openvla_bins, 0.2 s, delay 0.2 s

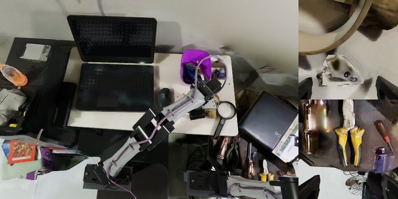R 587 359 783, -2 33 94, 100 7 -1, 72. L 215 50 903, 9 32 94, 16 93 -33, 72. Camera 1003, 1 -33 -94

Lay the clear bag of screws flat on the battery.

128 128 128 128 128 128 205 127 131 134 128 128 127 208
